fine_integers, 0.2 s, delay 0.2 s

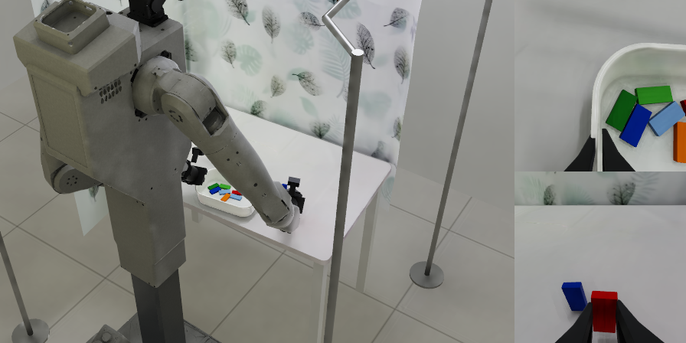R 564 -179 52, 86 46 -23, 45 -89 -12, 18. L 413 129 57, 63 2 -77, 19 -97 13, 5. Base. Camera -1149 -1272 1922, 61 44 -66, 59 -81 0
56381,-17859,5169,-21720,-4078,-16589,1800,41330,12887,5719,28823,3519,10370,495,0,0,0

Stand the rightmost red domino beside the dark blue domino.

57470,-17803,4320,-21172,-5143,-18066,0,41131,13146,5717,28921,3511,10307,154,1,-1,1
